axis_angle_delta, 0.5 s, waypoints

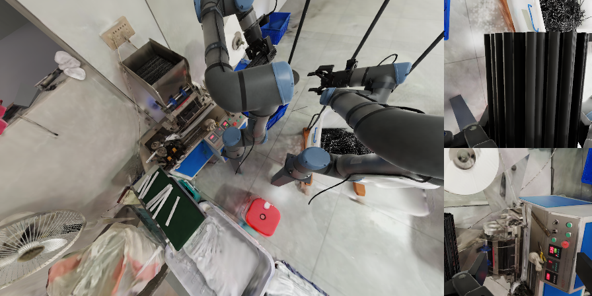R 390 -105 1001, 23 87 -44, -11 -42 -90, 88. L 392 151 1091, -15 -50 -85, -26 -81 53, 74. Camera -305 32 1575, 30 29 -91, 36 -92 -18

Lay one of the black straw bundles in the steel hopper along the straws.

right gripper: 8.7
left position: -6.4 16.5 11.1; rotation: 0.95 -0.31 -0.07 30.3; gripper: 3.4
